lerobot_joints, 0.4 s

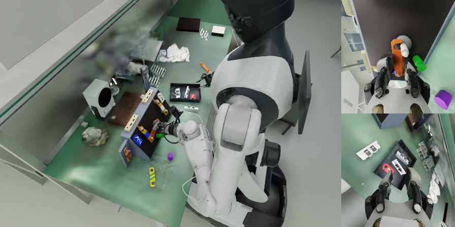R joints -37 14 -21 -131 -76 22 -3, 260 -289 128, 71 41 -57, 70 -46 55, 35. L joints 89 -55 -39 -121 134 -5 -55, 361 127 123, 87 -9 -49, -50 -17 -85, 25. Camera 48 628 995, 26 -56 -79, -91 -41 0
{"right_j1.pos": -36.9, "right_j2.pos": 13.6, "right_j3.pos": -20.8, "right_j4.pos": -131.1, "right_j5.pos": -76.0, "right_j6.pos": 22.2, "right_j7.pos": -3.1, "right_grip.pos": 29, "left_j1.pos": 89.4, "left_j2.pos": -55.2, "left_j3.pos": -39.2, "left_j4.pos": -121.3, "left_j5.pos": 134.5, "left_j6.pos": -4.9, "left_j7.pos": -55.2, "left_grip.pos": 20}

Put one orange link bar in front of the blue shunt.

{"right_j1.pos": -36.9, "right_j2.pos": 13.6, "right_j3.pos": -20.8, "right_j4.pos": -131.1, "right_j5.pos": -76.0, "right_j6.pos": 22.2, "right_j7.pos": -3.1, "right_grip.pos": 30, "left_j1.pos": 87.9, "left_j2.pos": -54.6, "left_j3.pos": -36.9, "left_j4.pos": -120.7, "left_j5.pos": 137.1, "left_j6.pos": -9.0, "left_j7.pos": -56.0, "left_grip.pos": 0}
